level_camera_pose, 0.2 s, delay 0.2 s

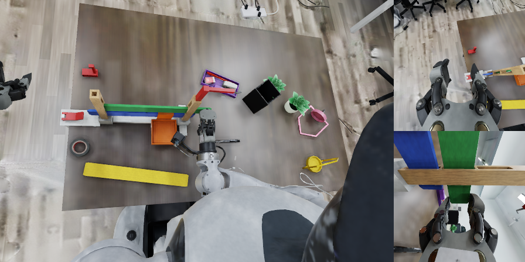R 228 744 268, -6 1 100, -1 -100 1, 44. L -300 605 275, 10 56 82, 99 0 -12, 47. Camera 875, 25 94 25, 97 -26 0
R557686317494501600499400501044 L425651319510556582599500488047

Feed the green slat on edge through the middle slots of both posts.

R557686317494501600499400501062
